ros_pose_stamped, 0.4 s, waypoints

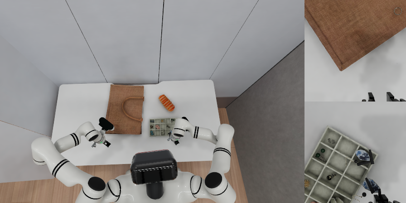R 252 -133 68, 0 0 -100, -86 -51 0, 6. L 244 298 107, 0 0 -100, -63 -78 0, 27. Camera 68 11 1303, 35 -1 -94, -4 -100 0
right_pose: {position: {x: 0.2520, y: -0.1331, z: 0.0675}, orientation: {x: -0.868, y: 0.496, z: 0.000, w: 0.001}}
right_gripper: {position: 0.0056}
left_pose: {position: {x: 0.2442, y: 0.2979, z: 0.1066}, orientation: {x: -0.943, y: 0.332, z: 0.003, w: 0.000}}
left_gripper: {position: 0.0270}

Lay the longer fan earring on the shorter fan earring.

right_pose: {position: {x: 0.2774, y: -0.1675, z: 0.0634}, orientation: {x: -0.880, y: 0.476, z: -0.001, w: 0.000}}
right_gripper: {position: 0.0000}
left_pose: {position: {x: 0.2443, y: 0.2980, z: 0.1066}, orientation: {x: -0.943, y: 0.332, z: 0.002, w: 0.000}}
left_gripper: {position: 0.0264}
